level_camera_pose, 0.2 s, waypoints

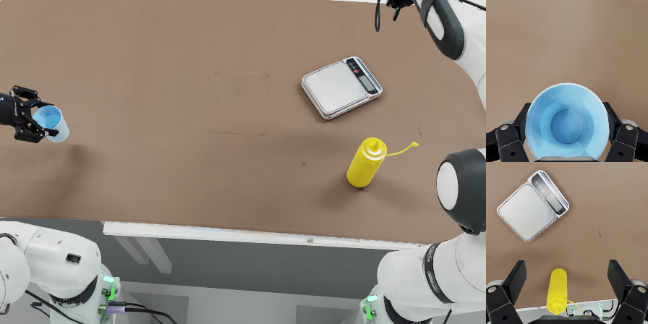R 390 822 737, 2 100 3, 98 -2 -19, 88. L -480 1035 600, 63 75 20, 28 1 -96, 76. Camera 1162, 0 91 42, 100 0 0
R598706434502600503598498481088 L380759400563575520528501404076

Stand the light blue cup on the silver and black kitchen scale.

L378758397562576517527500404036
